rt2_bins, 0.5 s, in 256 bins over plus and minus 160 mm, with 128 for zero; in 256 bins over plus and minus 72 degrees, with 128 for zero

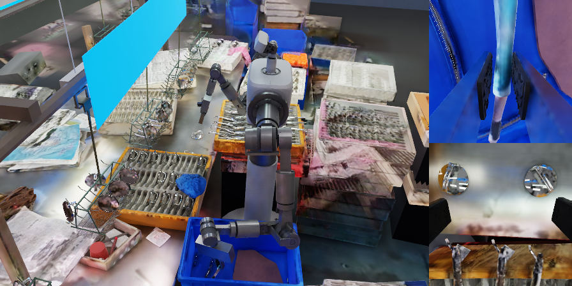R 392 -421 299, 25 1 -97, -1 -100 -2, 94. L 160 503 68, -17 -12 -98, -94 33 12, 16. Camera 36 1616 1520, 11 -82 -56, -99 -14 0

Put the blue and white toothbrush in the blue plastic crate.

0 128 128 128 128 128 128 0 124 126 106 127 128 129 148
